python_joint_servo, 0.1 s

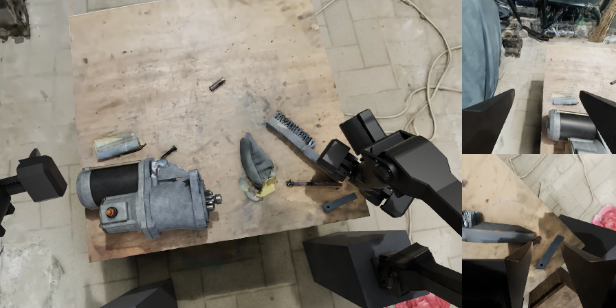R joints 12 77 48 -60 3 64, 201 -276 55, 2 -5 -100, -79 -62 2, 39. L joints 0 70 73 -43 -1 1, 355 312 268, 76 1 -65, 0 -100 -2, 86. Camera 165 11 774, 22 -7 -97, -26 -97 1
right.servo_j([0.208, 1.335, 0.829, -1.054, 0.057, 1.112])
right.gripper.move(0.039)
left.servo_j([0.004, 1.220, 1.266, -0.749, -0.009, 0.017])
left.gripper.move(0.086)

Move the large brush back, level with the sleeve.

right.servo_j([0.257, 1.396, 0.880, -1.043, 0.088, 0.883])
right.gripper.move(0.040)
